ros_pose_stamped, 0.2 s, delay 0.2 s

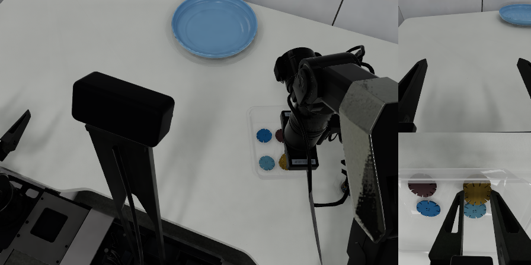R 262 -169 28, 0 2 -100, -92 -40 -1, 29. L 123 325 116, 100 -3 -3, -3 -100 -6, 97. Camera -92 -132 690, 45 18 -87, 37 -93 0
right_pose: {position: {x: 0.2625, y: -0.1686, z: 0.0279}, orientation: {x: -0.835, y: 0.550, z: 0.005, w: 0.007}}
right_gripper: {position: 0.0285}
left_pose: {position: {x: 0.1230, y: 0.3250, z: 0.1158}, orientation: {x: -0.717, y: 0.034, z: -0.696, w: 0.010}}
left_gripper: {position: 0.0970}

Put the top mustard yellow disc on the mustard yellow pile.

right_pose: {position: {x: 0.2617, y: -0.1684, z: 0.0201}, orientation: {x: -0.835, y: 0.550, z: 0.002, w: 0.004}}
right_gripper: {position: 0.0282}
